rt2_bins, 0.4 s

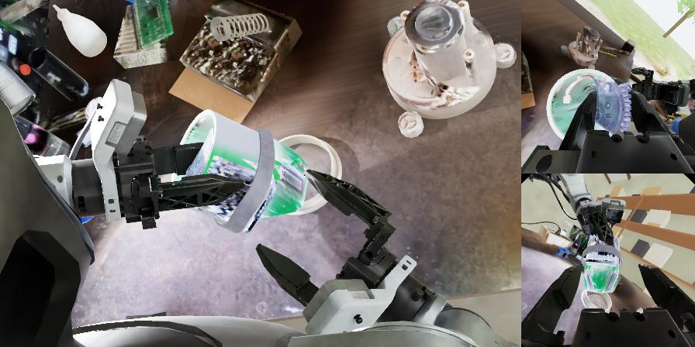R 183 -23 122, 65 71 27, 52 -68 52, 82. L 224 29 144, 16 -89 -42, -82 -36 44, 41. Camera -27 -202 705, 38 31 -87, 0 -94 -34

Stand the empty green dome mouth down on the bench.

0 127 131 128 132 125 133 0 129 125 129 122 130 130 255
